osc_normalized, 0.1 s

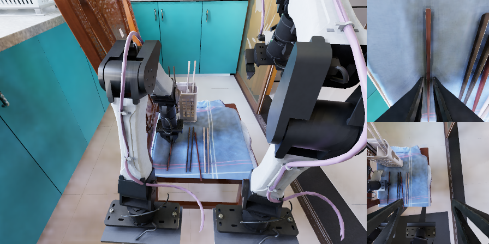R 279 -191 323, 49 0 -87, 1 -100 1, 90. L 322 109 18, 9 -1 -100, -1 -100 1, 17. Camera -240 1 556, 78 8 -62, 7 -100 -4

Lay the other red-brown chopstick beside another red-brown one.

[0.000, 0.000, 0.000, 0.000, 0.000, 0.000, -1.00, -0.012, -0.018, 0.068, 0.001, 0.007, 0.001, 0.63]
